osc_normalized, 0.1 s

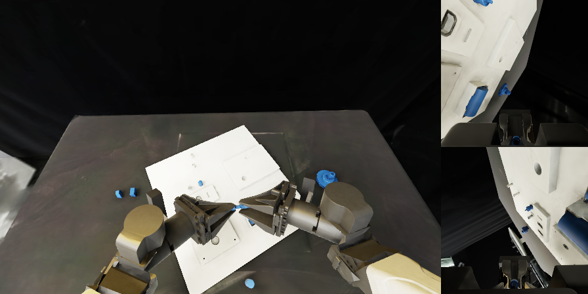R 291 -31 128, 51 81 -29, -50 0 -87, 27. L 289 0 128, 58 -74 -34, 50 0 87, 10. Camera 173 26 553, 56 -3 -83, -7 -100 -1

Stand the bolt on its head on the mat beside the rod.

[0.000, 0.000, 0.000, 0.000, 0.000, 0.000, 0.30, 0.000, 0.000, 0.000, 0.000, 0.000, 0.000, 1.00]
